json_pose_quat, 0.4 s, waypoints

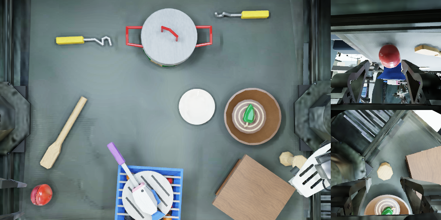R -111 -345 139, -19 -15 -97, -63 78 0, 56. L -212 370 58, -9 -75 -66, 99 -9 -4, 63. Camera -2 -3 844, 3 -1 -100, 0 -100 1
{"right": {"position": [-0.111, -0.345, 0.139], "rotation": [0.113, 0.330, -0.936, 0.038], "gripper": 0.056}, "left": {"position": [-0.212, 0.370, 0.058], "rotation": [0.266, 0.668, 0.619, -0.317], "gripper": 0.063}}

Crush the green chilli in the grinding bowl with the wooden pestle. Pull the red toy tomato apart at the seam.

{"right": {"position": [-0.113, -0.352, 0.114], "rotation": [0.116, 0.335, -0.934, 0.050]}, "left": {"position": [-0.205, 0.366, 0.055], "rotation": [0.281, 0.671, 0.611, -0.312], "gripper": 0.064}}
